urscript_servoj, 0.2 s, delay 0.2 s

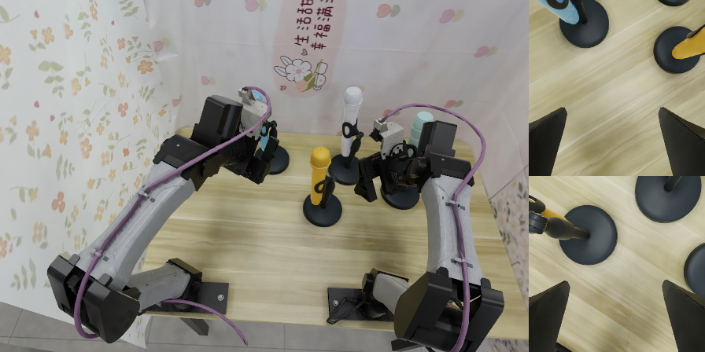R joints -14 63 57 -53 -32 -35, 254 -218 180, 55 40 -73, 52 -85 -7, 87. L joints -27 62 67 -45 7 1, 258 77 246, 61 -45 -65, -54 -84 7, 87. Camera -181 41 857, 55 1 -84, 4 -100 2
servoj([-0.2430, 1.1024, 1.0009, -0.9236, -0.5524, -0.6057]) # right
rq_move(0) # right
servoj([-0.4696, 1.0900, 1.1613, -0.7818, 0.1286, 0.0227]) # left
rq_move(0) # left

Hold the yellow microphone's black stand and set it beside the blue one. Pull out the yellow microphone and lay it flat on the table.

servoj([-0.3010, 1.1014, 0.8873, -0.8647, -0.7851, -0.8720]) # right
servoj([-0.6100, 1.0678, 1.0143, -0.5346, 0.1938, 0.0378]) # left
